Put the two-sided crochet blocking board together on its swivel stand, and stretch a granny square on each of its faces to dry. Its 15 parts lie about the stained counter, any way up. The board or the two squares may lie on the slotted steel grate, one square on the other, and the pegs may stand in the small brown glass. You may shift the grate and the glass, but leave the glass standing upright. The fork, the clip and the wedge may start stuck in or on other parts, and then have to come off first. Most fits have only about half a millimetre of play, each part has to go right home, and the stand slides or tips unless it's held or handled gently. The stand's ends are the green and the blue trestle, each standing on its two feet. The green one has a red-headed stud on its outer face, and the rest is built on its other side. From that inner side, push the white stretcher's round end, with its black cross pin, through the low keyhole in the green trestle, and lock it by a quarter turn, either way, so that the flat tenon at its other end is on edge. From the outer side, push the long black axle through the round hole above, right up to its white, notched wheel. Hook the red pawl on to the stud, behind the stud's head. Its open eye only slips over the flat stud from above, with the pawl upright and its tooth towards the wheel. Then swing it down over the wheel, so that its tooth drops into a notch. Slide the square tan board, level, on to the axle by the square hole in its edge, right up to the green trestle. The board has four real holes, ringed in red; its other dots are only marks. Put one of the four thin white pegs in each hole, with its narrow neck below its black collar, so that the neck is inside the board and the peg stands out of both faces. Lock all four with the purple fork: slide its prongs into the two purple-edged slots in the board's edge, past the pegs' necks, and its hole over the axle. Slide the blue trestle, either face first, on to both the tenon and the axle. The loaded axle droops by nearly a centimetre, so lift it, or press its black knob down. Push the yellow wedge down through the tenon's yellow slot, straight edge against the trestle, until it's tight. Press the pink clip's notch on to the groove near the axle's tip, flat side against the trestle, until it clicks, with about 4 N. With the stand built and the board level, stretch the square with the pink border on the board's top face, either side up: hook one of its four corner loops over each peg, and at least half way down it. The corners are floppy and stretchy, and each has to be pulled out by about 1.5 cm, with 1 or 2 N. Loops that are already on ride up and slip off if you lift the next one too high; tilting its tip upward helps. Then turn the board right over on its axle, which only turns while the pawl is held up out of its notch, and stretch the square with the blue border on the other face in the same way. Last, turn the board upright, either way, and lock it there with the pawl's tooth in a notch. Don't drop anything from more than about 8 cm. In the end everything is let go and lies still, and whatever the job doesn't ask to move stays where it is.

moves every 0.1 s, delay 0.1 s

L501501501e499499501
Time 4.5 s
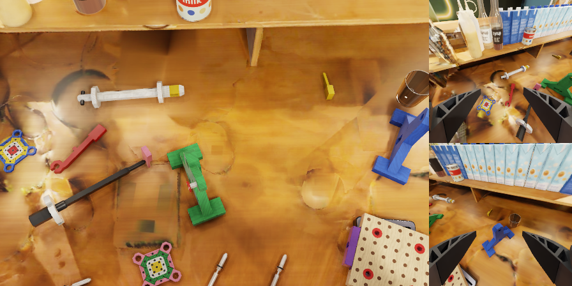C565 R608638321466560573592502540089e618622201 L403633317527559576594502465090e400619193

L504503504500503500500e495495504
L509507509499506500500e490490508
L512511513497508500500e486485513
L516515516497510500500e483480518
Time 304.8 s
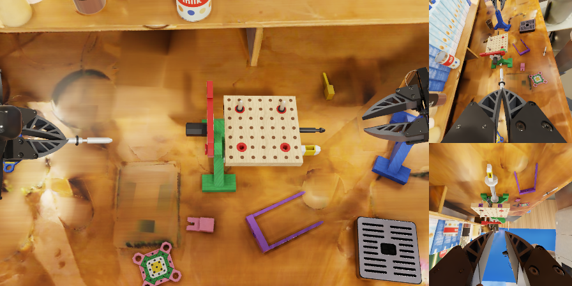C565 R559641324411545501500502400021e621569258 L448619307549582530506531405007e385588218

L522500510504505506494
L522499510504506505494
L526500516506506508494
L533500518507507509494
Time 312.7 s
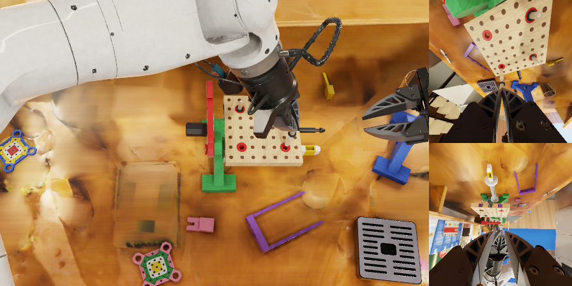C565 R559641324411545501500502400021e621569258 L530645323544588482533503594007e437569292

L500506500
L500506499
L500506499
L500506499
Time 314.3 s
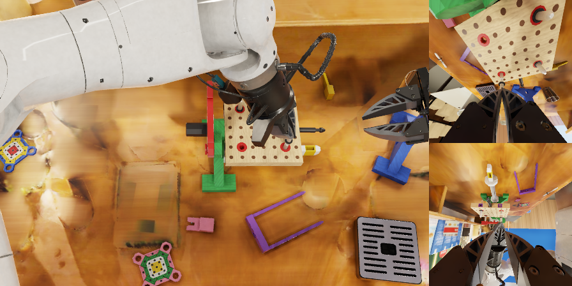C565 R559641324411545501500502400021e621569258 L530653323543588483533502594007e438572293

L500505500
L500506500
L499506500
L499505500
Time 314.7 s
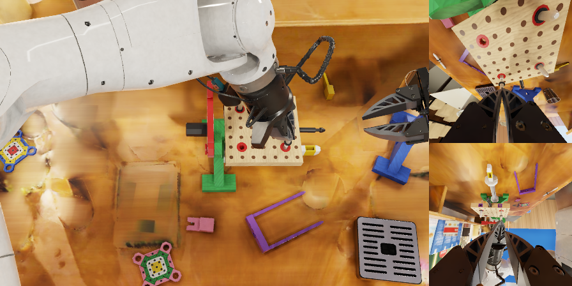C565 R559641324411545501500502400021e621569258 L530654323543588483533502594007e438573293

L500505500
L500506500
L500506500
L500505500
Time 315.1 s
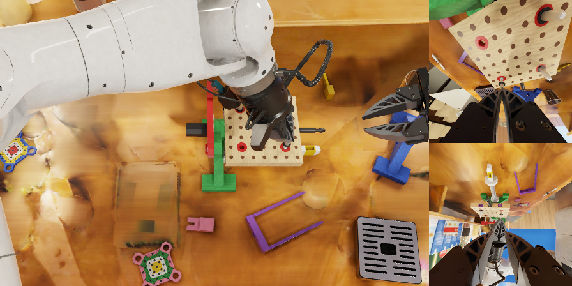C565 R559641324411545501500502400021e621569258 L530656323543588483533502594007e438574293

L500505500
L500505500
L500506500
L500505500
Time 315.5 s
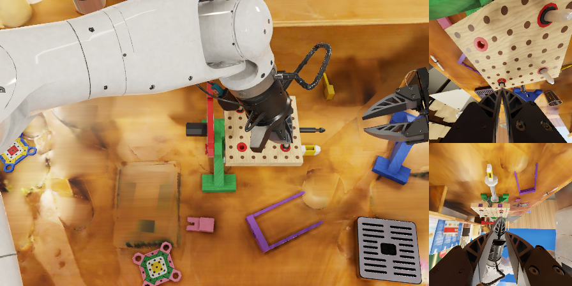C565 R559641324411545501500502400021e621569258 L530658323543588483533502594007e438575293

L500503500
hold
hold
hold
L500501500500499501515
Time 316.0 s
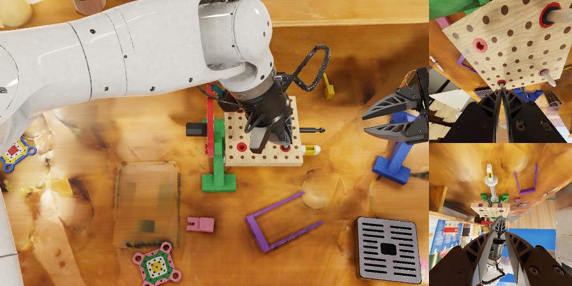C565 R559641324411545501500502400021e621569258 L530659323543588483533502594007e438575293

L500500500500499501515
L500500499500500500510
hold
hold
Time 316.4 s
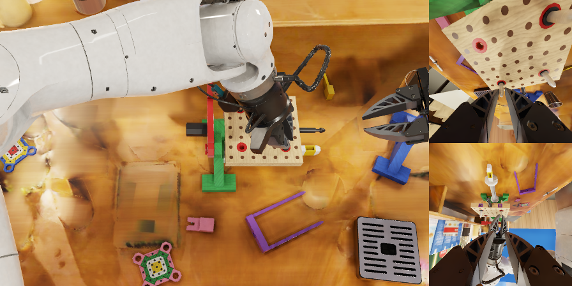C565 R559641324411545501500502400021e621569258 L530659323543589483532502595021e438575293

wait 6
L494487502
L488474504
L485474493500499498500
L484481478499499496500
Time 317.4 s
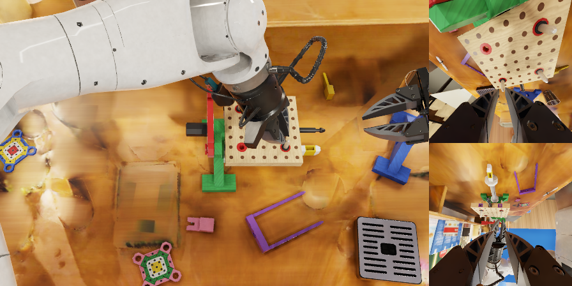C565 R559641324411545501500502400021e621569258 L527653323543589483533503594021e435572292

L489492482
L491496482500500497500
L490499472500500497500
L487499465498500496500
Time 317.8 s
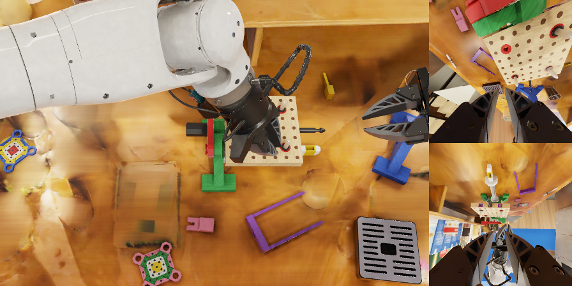C565 R559641324411545501500502400021e621569258 L522650314547586482533502595021e426571288

L492499478
L492499478499499498500e485495488
L490499471500499498500e480495484
L486499465499500497500
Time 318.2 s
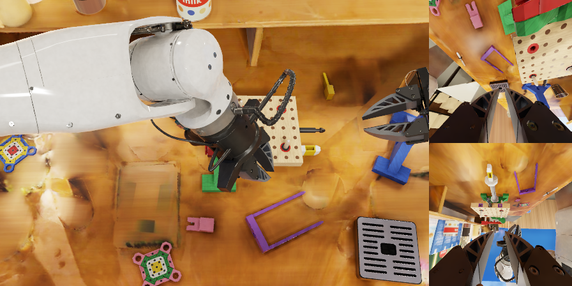C565 R559641324411545501500502400021e621569258 L518650303551584481532502595021e417571283

L491499478
L491500478499500498500
L490499471500500498500
L487500465499499497500
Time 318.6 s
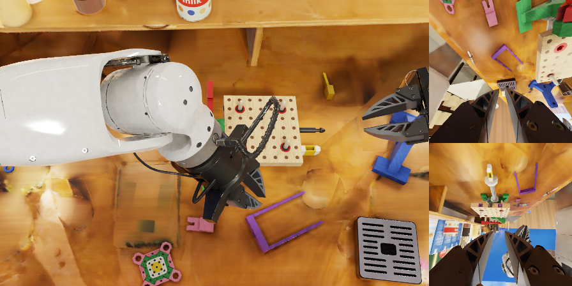C565 R559641324411545501500502400021e621569258 L514650292553582480532502595021e409571276

L492499479
L491503479499499498500
L489507473500500498500
L489508469499500498500e484505480
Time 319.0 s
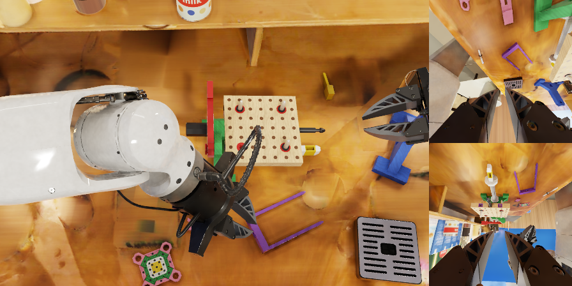C565 R559641324411545501500502400021e621569258 L510651282556580480532501595021e402573270

L492517475499500497500
L492526480
L492528480498499499500
L494529482498499498500
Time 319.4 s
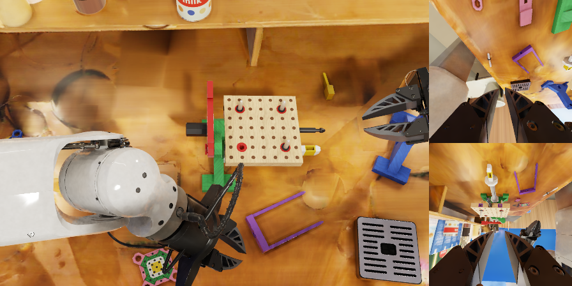C565 R559641324411545501500502400021e621569258 L507658273559578481532500595021e397577264

L495533484
L495533484498500499500
L496522488
L496520492
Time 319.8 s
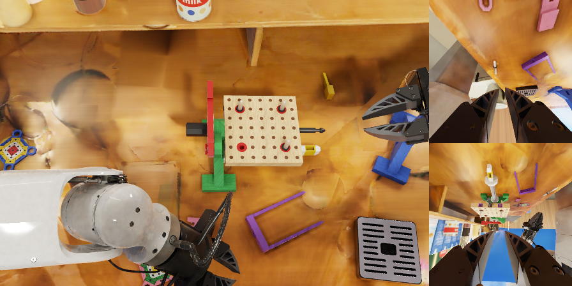C565 R559641324411545501500502400021e621569258 L505669267561577480532499595021e396583263

L497519493499499499500
L497518492
L497515494
L498512496
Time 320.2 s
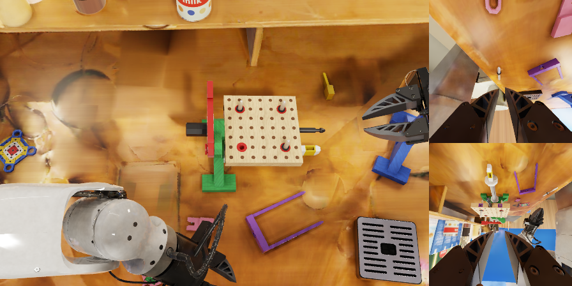C565 R559641324411545501500502400021e621569258 L504677264562576480531500595021e396586264

L498510496
L498508497
L499507498
L499506498499500499500
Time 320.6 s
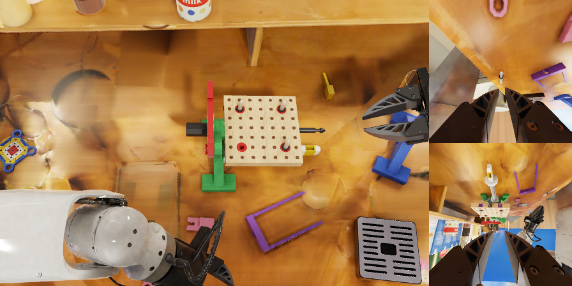C565 R559641324411545501500502400021e621569258 L504680263562576480531500595021e396588264

L499506498
L498507498
L498506499
L499504499
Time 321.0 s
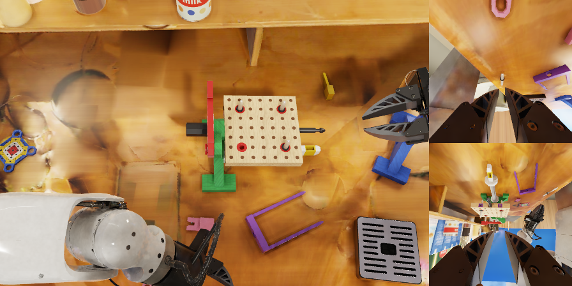C565 R559641324411545501500502400021e621569258 L503682262563575479531501595021e396589265

L499502500
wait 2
L504512500
L508520500500501501500
L508518498
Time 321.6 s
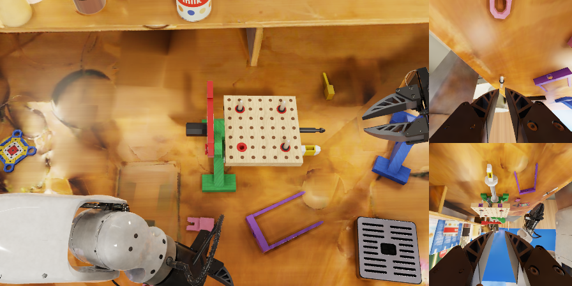C565 R559641324411545501500502400021e621569258 L504685262563575479531501595021e397590266

L508514497
L507512498
L507510497
L505507498
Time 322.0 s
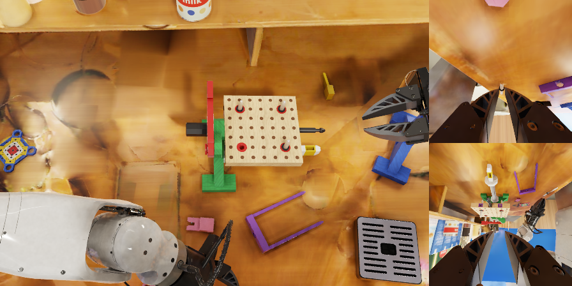C565 R559641324411545501500502400021e621569258 L507690262562576479532501595021e401593271

L504506498
L504506499
L504505499
L503505499
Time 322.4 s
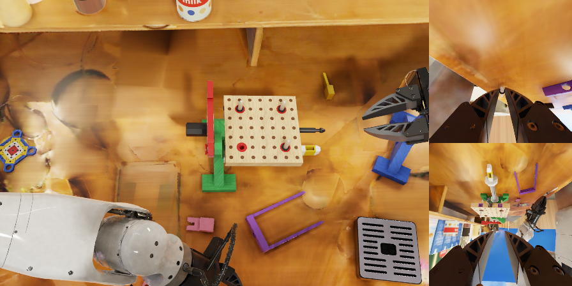C565 R559641324411545501500502400021e621569258 L509693261562575478532501595021e403596273

L503505500
L503505500
L503503500
L501502500
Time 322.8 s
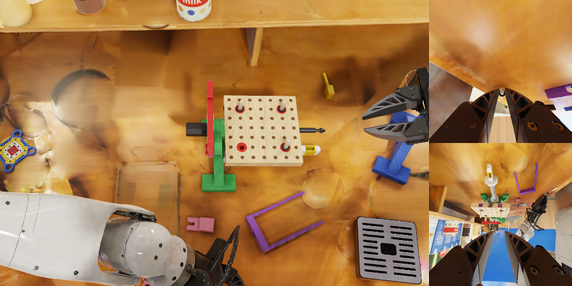C565 R559641324411545501500502400021e621569258 L510694260562575478532501595021e404597274

hold
hold
hold
L500501500500500500479
L500500500500501500479
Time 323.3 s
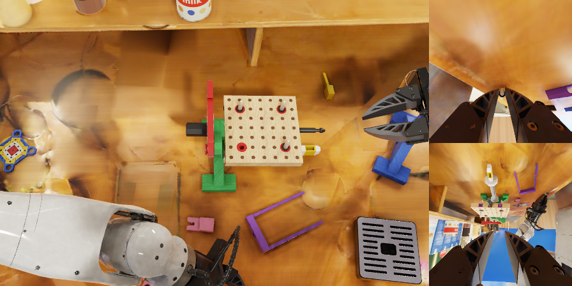C565 R559641324411545501500502400021e621569258 L510694260562575478532501595015e405597275

L501500500500501500491
L501500501500500500494
L500500501500500500494
L500500501500500500494
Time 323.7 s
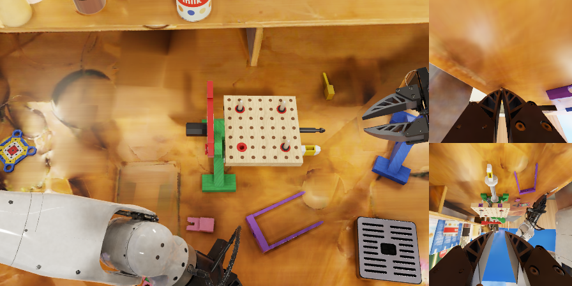C565 R559641324411545501500502400021e621569258 L510694260562575478532501595007e405597275

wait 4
L501484501499499500494
L502468501499498500494
L511453507498493499494
L517448511496487500494
L521445513495485500494
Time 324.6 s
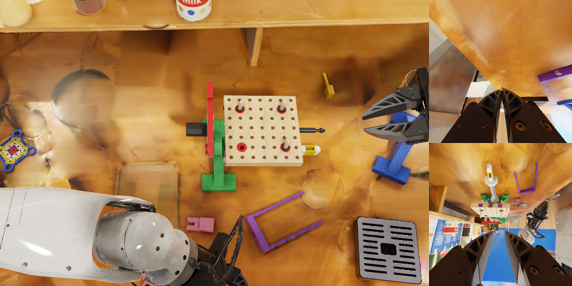C565 R559641324411545501500502400021e621569258 L513682262563575480524506597007e402592272

L522444512494485500494
L523444513494484500494
L523444513495484500494
L522445512495485500494e510479509
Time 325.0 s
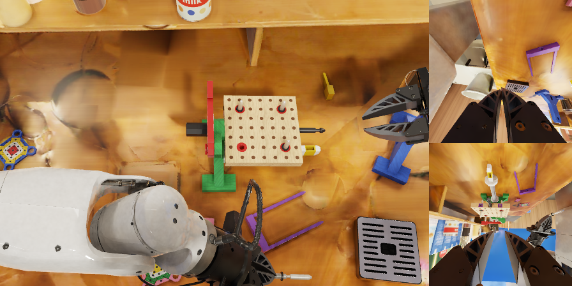C565 R559641324411545501500502400021e621569258 L521660267566574488499517599007e402587272

L522445511495485500494e513473512
L521445512495485501494
L522445511495486501494
L522445514496485501494
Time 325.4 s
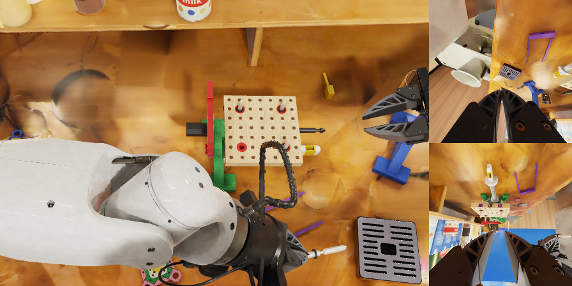C565 R559641324411545501500502400021e621569258 L530638272567574495476528593007e407577276

L522445515496485501494
L520450519496485502494
L518454523496484502494
L512470529496485502494
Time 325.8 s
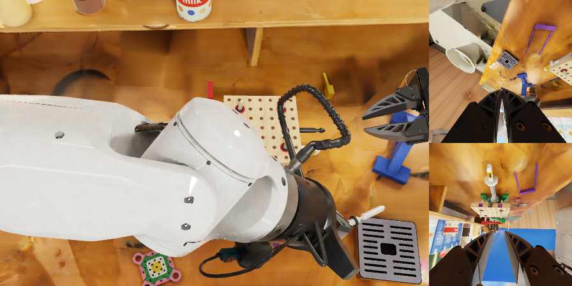C565 R559641324411545501500502400021e621569258 L538617278565576504454535581007e415562277

L506485534497487502494
L502494532496488502494
L501498532496489502494
L500500535496489502494
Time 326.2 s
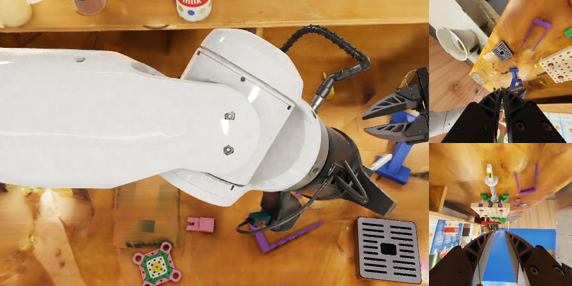C565 R559641324411545501500502400021e621569258 L540611291562578511439539569007e420556278

L500501537495488502494
L500501523497492501494
L499502523496492501494
L498503530494490502494
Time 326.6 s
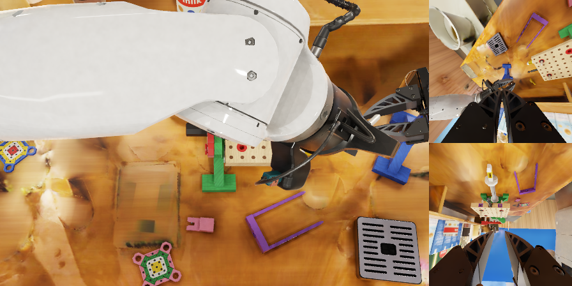C565 R559641324411545501500502400021e621569258 L541611303558580515429541558007e424555279

L498503534494489502494
L496506526492488502494
L493509521489486502494
L490512513487485501494
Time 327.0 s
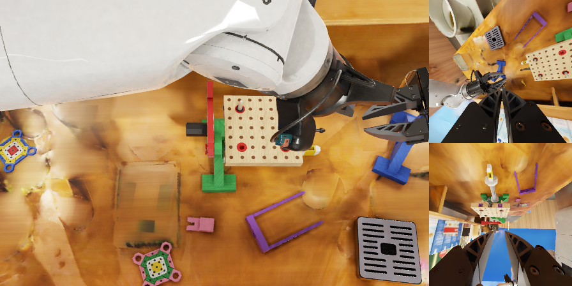C565 R559641324411545501500502400021e621569258 L539612315554583516420545540007e427555281

L489514506486486500494
L488515503486487500494
L487514504486486500494
L487514503486486500494
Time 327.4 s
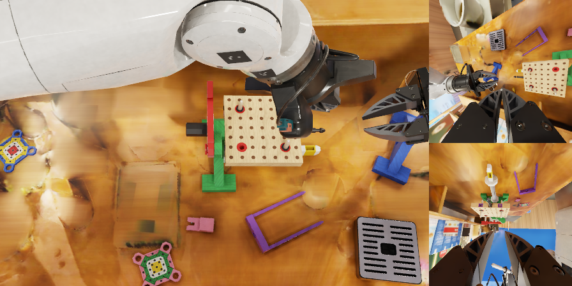C565 R559641324411545501500502400021e621569258 L535617317551585510414550514007e427556282

L487514503486486500494
L487515503486486500494
L487515504486486500494
L486514503485486500494
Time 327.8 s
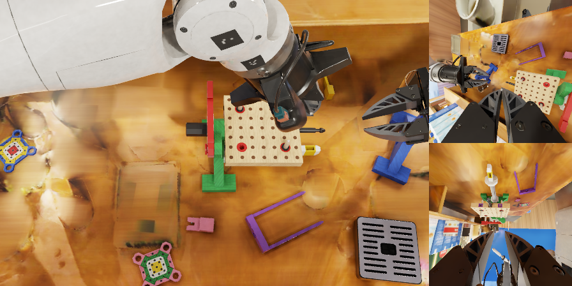C565 R559641324411545501500502400021e621569258 L531622318550586503415550486007e426559283

L487514503485486499494
L487514503486486499494
L486515503486486500494
L487515503486487500494
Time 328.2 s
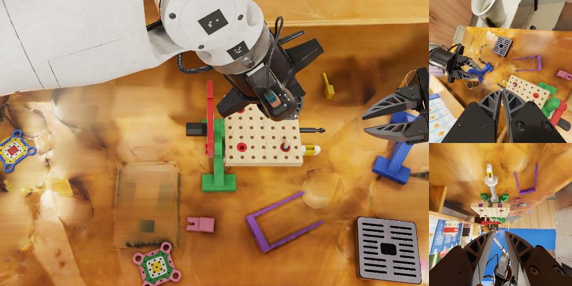C565 R559641324411545501500502400021e621569258 L526627319552586495421545459007e423563284

L487515503485487500494
L487515502485486500494
L487515503486486500494
L487514502486486500494
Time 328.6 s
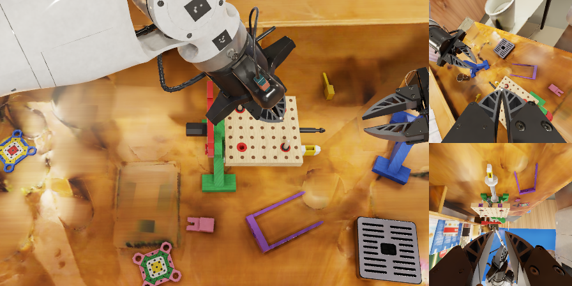C565 R559641324411545501500502400021e621569258 L521632321554584488431535436007e421567284

L487514502485486500494
L487515502485487499494
L487515502486486499494
L491510501491491500494
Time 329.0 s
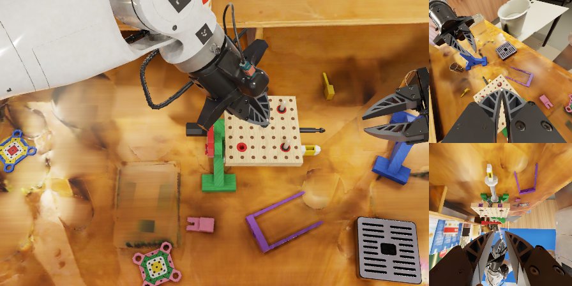C565 R559641324411545501500502400021e621569258 L517637322557580482446520418007e419571284

L493508501493493500494
L492508501491492500494
L491510501491492500494
L494507500495495500494
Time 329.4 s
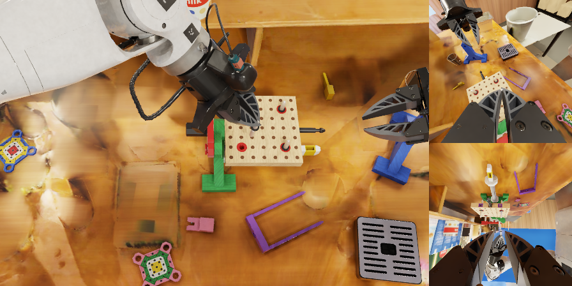C565 R559641324411545501500502400021e621569258 L514640322560578480456510411007e417574283

L496505500495496500494
L496505500495496500494
L495506500495496500494
L496505499495496500494
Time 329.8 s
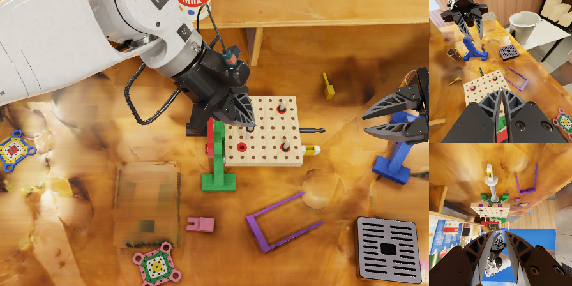C565 R559641324411545501500502400021e621569258 L512642323561576478462504408007e416576283

L496505500495496500494
L495505500495496500494
L496505500497497500494
L498503499
